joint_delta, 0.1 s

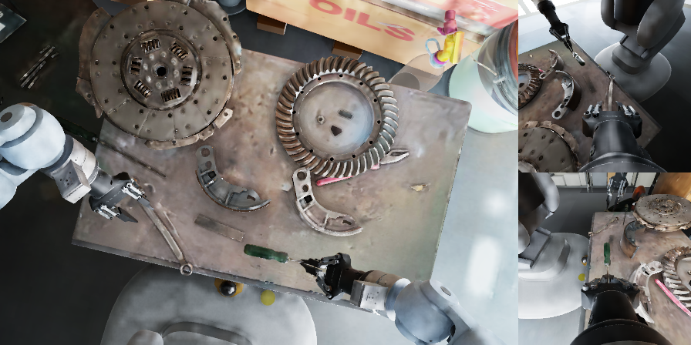R joints 8 15 -85 113 28 -3 -27, 252 -157 60, 0 61 -79, 100 1 1, 6. L joints 31 -28 18 -101 -4 -13 81, 272 200 96, -32 -47 -82, -79 61 -3, 41. Camera 362 -36 995, 6 2 -100, 25 -97 -1

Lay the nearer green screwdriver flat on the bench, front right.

R477517499468495522514494 L479450525584527435531499
